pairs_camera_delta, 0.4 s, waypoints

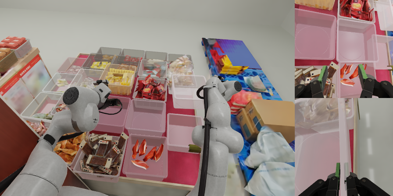R 497 -52 1306, -22 6 97, 96 22 20, 12. L -198 38 894, 24 14 96, 97 -12 -22, 65. Camera 1191, 3 -68 -73

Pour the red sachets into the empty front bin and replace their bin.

R: position x=-1 y=+3 z=+0 rotation rx=-0.2 ry=+0.0 rz=+0.0 grip=-12 | L: position x=+0 y=+0 z=+0 rotation rx=-0.1 ry=+0.0 rz=+0.0 grip=+1
